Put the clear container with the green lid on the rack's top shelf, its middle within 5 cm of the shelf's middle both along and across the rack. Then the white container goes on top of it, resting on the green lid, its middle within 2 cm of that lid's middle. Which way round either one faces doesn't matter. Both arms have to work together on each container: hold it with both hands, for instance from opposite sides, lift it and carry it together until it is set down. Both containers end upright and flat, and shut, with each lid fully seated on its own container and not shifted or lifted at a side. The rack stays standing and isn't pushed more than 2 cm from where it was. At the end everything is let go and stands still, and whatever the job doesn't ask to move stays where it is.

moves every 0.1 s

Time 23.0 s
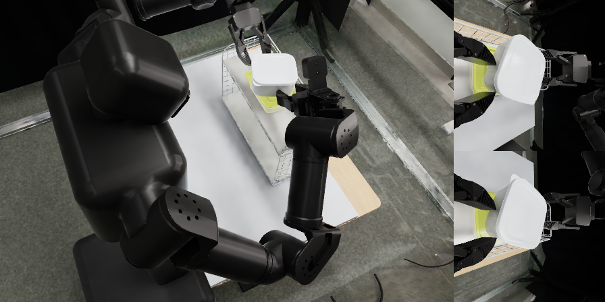C559 R543712419471558577594501535047e530706303 L525712444531558425407501463047e423691473

R496506503 L499508495
R496505503 L499508495
R497503503 L499505494
R497500502 L500503494
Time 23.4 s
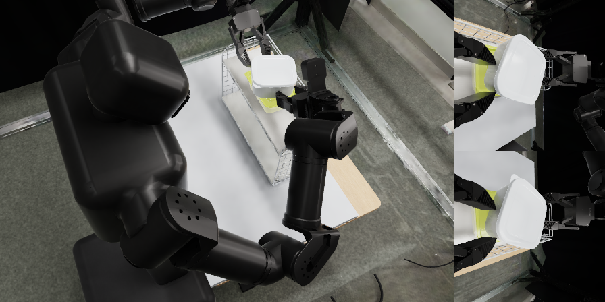C559 R543714419471557577594501535048e529707303 L525714444531558425407501463047e423692473

R496500502 L499502493
R496500502 L499502493
R496500502 L499502493
R496500502 L499502493
R496500502 L499502493
R496500502 L499502493
R500499496 L495501499
R504498490 L491500505
R508489480500499500540 L487491517500500501540
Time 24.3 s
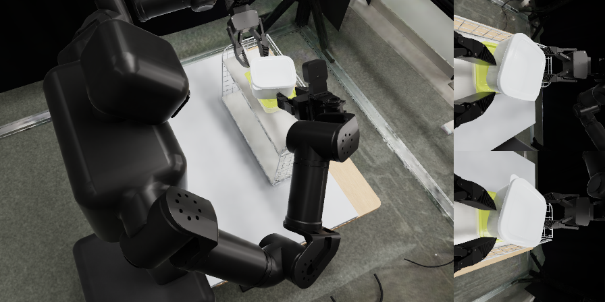C559 R543713416470557576593501536051e530706301 L523713445529557423406500465050e422691473

R511481472500499499540 L486482529500498501540
R512474466500500499539 L483475533500499500540
R510472462500500499521 L480474534500499500522
R507475466500500499509 L482477530501499499510e486476507
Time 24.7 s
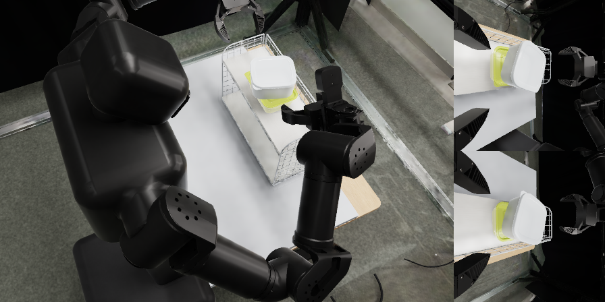C559 R547705404469557576593501537093e532703292 L516705455529557423406499465092e418686475

R504480472 L483481525e487476506
R501489485 L490492514
R501496495 L497499505
hold
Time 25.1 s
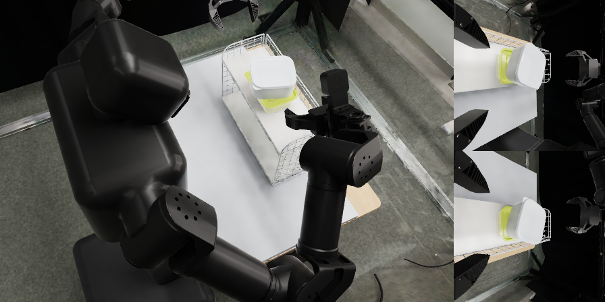C559 R548700397470557576593500537095e532700287 L512700462530558424407501464095e415680477

hold
hold
hold
hold
